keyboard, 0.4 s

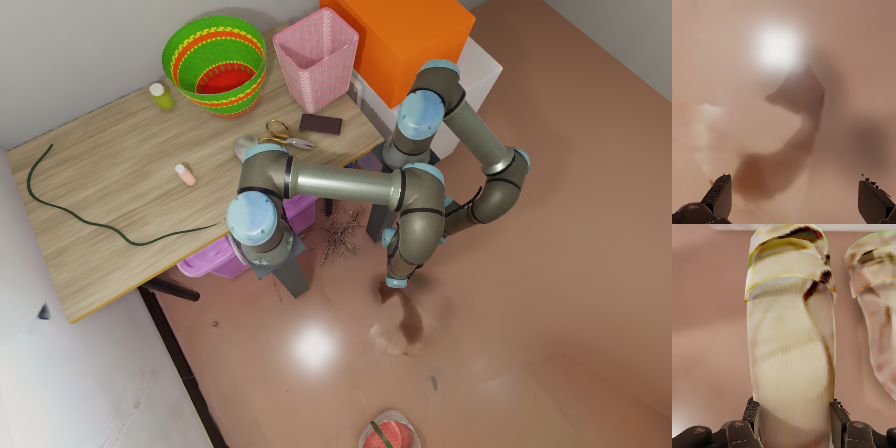R 523 1702 655, -28 89 37, 82 1 57, 49. L 324 1480 295, -3 96 -28, 55 25 80, 88. Camera 1777, 0 94 34, 100 0 0

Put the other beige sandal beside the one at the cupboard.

R> a2 f1 w8 x40
